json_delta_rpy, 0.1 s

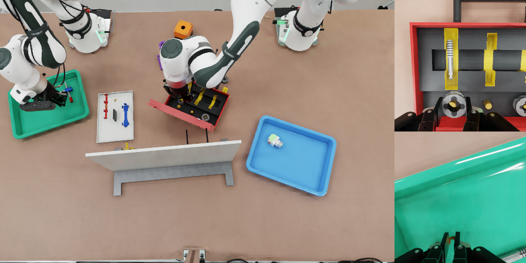R 359 -589 36, -2 0 -100, 7 -100 0, 13. L 353 -48 57, -1 2 -100, 41 91 2, 36. Camera 850 35 1043, -33 -1 -94, 0 100 -1

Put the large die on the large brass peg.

{"right": {"position": {"x": -0.2, "y": -1.7, "z": -1.2}, "grip": 0.00}, "left": {"position": {"x": 0.7, "y": -0.4, "z": -1.2}, "grip": 0.00}}
